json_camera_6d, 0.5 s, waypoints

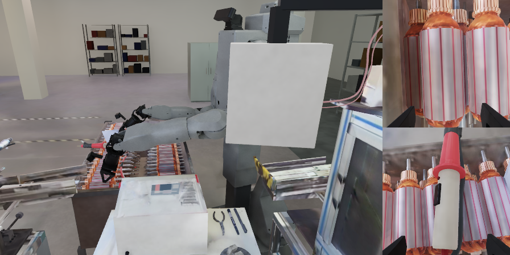R -438 47 1571, -72 66 21, -2 -33 94, 67. L -404 232 1211, -41 82 40, -9 -47 88, 54. Camera 747, 0 -94 -34
{"right": {"position": [-0.438, 0.047, 1.571], "rotation": [-0.692, -0.677, -0.251, -0.022, -0.327, 0.945], "gripper": 0.067}, "left": {"position": [-0.404, 0.232, 1.211], "rotation": [-0.908, -0.320, -0.269, -0.094, -0.471, 0.877], "gripper": 0.054}}

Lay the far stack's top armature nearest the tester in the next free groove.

{"right": {"position": [-0.438, 0.047, 1.570], "rotation": [-0.692, -0.677, -0.251, -0.022, -0.327, 0.945], "gripper": 0.068}, "left": {"position": [-0.413, 0.231, 1.207], "rotation": [-0.904, -0.312, -0.292, -0.121, -0.469, 0.875], "gripper": 0.053}}
